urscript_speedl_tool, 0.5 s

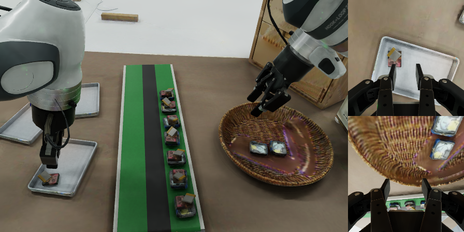R 217 420 531, -43 90 2, -7 0 -100, 56. L -246 462 382, -24 97 -4, -16 0 99, 34. Camera 516, 2 66 75, 100 -3 0

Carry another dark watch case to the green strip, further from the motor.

speedl(in_tool([0.104, 0.056, -0.018, 0.03, 0.01, 0.07]), a=5) # right
rq_move(95) # right
speedl(in_tool([-0.002, -0.001, 0.000, 0.00, 0.00, 0.00]), a=5) # left
rq_move(156) # left
